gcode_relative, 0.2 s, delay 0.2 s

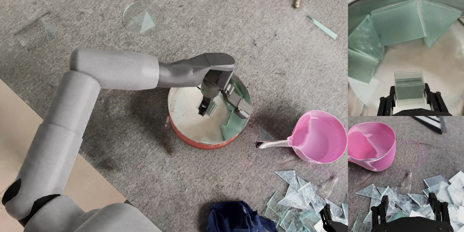R 467 -320 146, 79 24 -57, 29 -96 0, 72. L 495 167 39, 1 -1 -100, -98 -21 0, 49. Camera 153 4 1080, 22 20 -95, 67 -74 0

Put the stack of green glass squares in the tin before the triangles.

T2 G91 G1 X0.0 Y-0.7 Z-5.6 A0.0 B0.0 C0.0 S34.4
